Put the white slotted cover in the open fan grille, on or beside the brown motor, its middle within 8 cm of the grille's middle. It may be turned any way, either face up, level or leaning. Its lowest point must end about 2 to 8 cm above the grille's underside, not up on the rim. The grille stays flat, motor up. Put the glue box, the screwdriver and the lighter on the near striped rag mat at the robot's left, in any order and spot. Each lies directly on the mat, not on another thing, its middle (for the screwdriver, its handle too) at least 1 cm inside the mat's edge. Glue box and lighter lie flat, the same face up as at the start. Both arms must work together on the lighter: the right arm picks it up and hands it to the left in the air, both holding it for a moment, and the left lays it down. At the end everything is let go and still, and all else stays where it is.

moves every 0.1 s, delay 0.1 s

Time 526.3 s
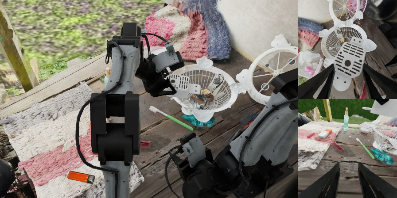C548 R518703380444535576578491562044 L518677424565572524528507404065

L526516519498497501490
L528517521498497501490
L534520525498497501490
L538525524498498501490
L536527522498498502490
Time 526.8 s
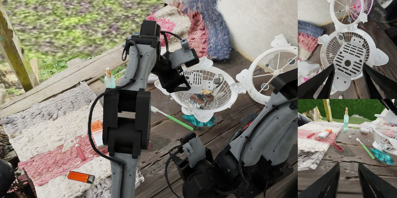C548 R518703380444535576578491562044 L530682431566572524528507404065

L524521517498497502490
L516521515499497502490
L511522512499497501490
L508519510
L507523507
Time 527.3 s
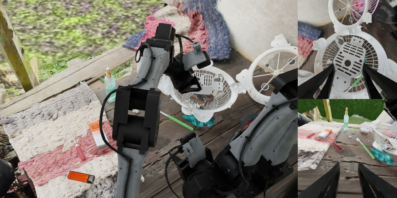C548 R518703380444535576578491562044 L536688436565571525529507405065

L506526504
L505529502497499502490
L505525501497499502490
L505523501498499502490
L504524500497499502490
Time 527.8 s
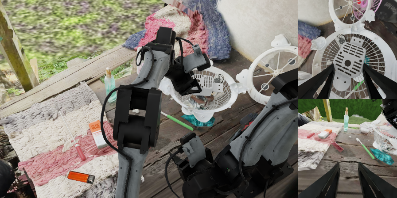C548 R518703380444535576578491562044 L537691437565571526529507405065

L504524500497499502490
L504522501498499502490
L504523500498499502490
L504523500497499502490
L504519500497499502490
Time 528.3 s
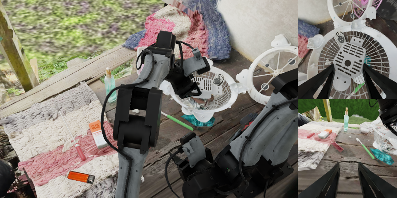C548 R518703380444535576578491562044 L537695436565571526530507405065

L504516501498499502490
L504516500497499502490
L504516499497499502490
L504516499497499502490
L504516499497499502490
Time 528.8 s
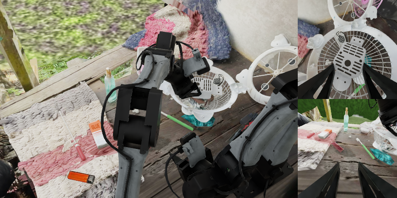C548 R518703380444535576578491562044 L537695437565571526530508405065

L503515498497500502490
L502511499497500502490
L500505499
hold
L500495500
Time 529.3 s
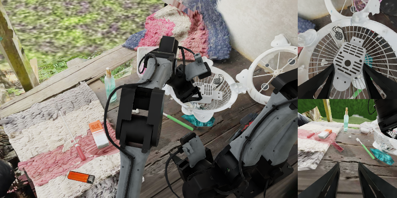C548 R518703380444535576578491562044 L538700437564573524530505405065

L500495500
L500495500
L500496500
L500497501
L500497501
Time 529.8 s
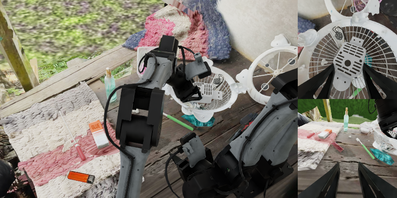C548 R518703380444535576578491562044 L538700436563574524530505405065

L500497501
hold
hold
hold
L500500500501500499520
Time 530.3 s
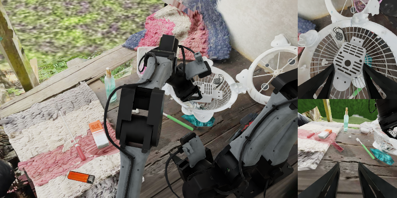C548 R518703380444535576578491562044 L538699437564573524530505405065

L500500500501500499520
L500500500501500500515
hold
hold
hold
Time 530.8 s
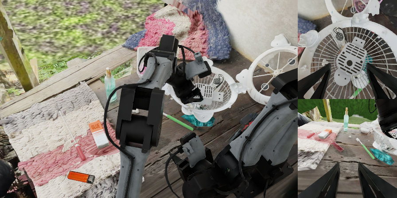C548 R518703380444535576578491562044 L538700437564573524530505405084

L499496499
L498491500
L495483500
L492475500
L488463499
L485453499501501499500
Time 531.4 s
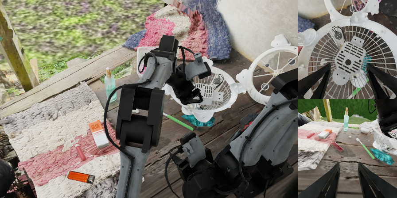C548 R518703380444535576578491562044 L538699436563574523530504405084

L482450497
L481452494
L486464491
L491474489497502499500
L496483490497502499500
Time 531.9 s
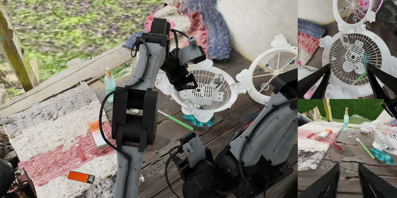C548 R518703380444535576578491562044 L532684438563573526531507405084

L498491491497501499500
L498495493497501499500
L498496495
L498496496
L499495497
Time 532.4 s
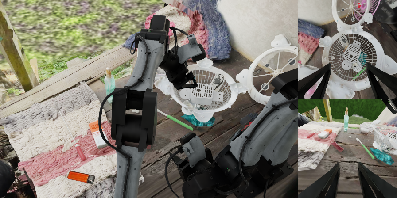C548 R518703380444535576578491562044 L531682436563574524530505405084

L499495498
L499496499
L500498500
hold
hold
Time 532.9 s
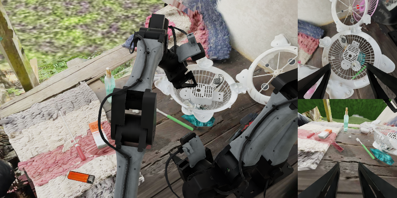C548 R518703380444535576578491562044 L531680436564573523529505405084

hold
L500502500
L500502500
L500502500
L500502500
L500502500
L500502500
L500502500
hold
hold
L500502500
hold
L500502500
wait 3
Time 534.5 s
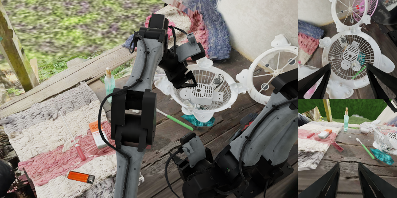C548 R518703380444535576578491562044 L531680435564573523529504404084

hold
hold
hold
hold
hold
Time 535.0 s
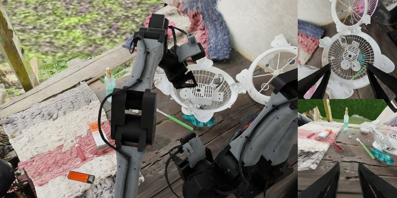C548 R518703380444535576578491562044 L531681435564573523529504404084

done
